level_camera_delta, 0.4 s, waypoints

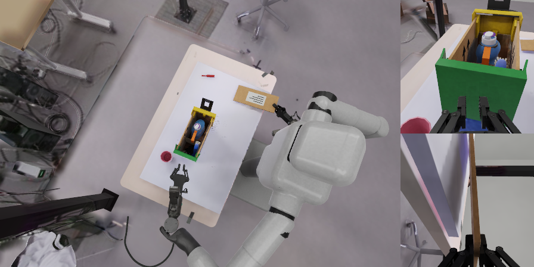R 439 1205 399, -62 14 77, -9 -99 11, 5. L -87 1032 37, 13 18 98, 99 0 -13, 16. Camera 1240, 0 98 19, 100 0 0

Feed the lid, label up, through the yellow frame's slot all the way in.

R477461513501497501495 L500500500500500500501
